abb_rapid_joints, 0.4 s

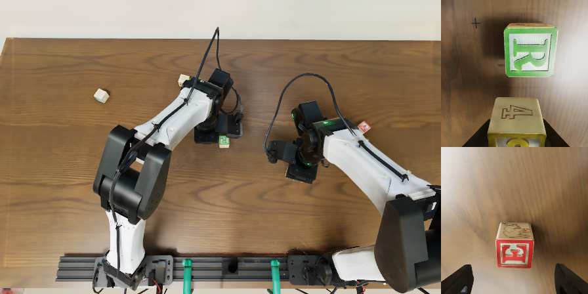R joints 13 96 57 -52 0 -60, 266 -190 57, -2 -1 -100, 96 -29 -2, 60. L joints -28 123 92 -59 0 63, 368 65 47, 2 0 -100, -100 -2 -2, 30. Camera 68 33 790, 34 -1 -94, 0 -100 1
T_ROB_R: MoveAbsJ [13.4,95.6,57.1,-52.3,-0.2,-60.4], vmax, fine, tool0;
T_ROB_R: g_MoveTo 59.5;
T_ROB_L: MoveAbsJ [-28.0,122.8,92.5,-58.6,-0.2,62.7], vmax, fine, tool0;
T_ROB_L: g_MoveTo 29.7;

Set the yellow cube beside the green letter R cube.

T_ROB_R: MoveAbsJ [13.4,95.5,57.0,-52.3,-0.2,-60.3], vmax, fine, tool0;
T_ROB_R: g_MoveTo 59.6;
T_ROB_L: MoveAbsJ [-28.1,122.8,91.1,-57.8,-0.2,62.4], vmax, fine, tool0;
T_ROB_L: g_MoveTo 18.1;
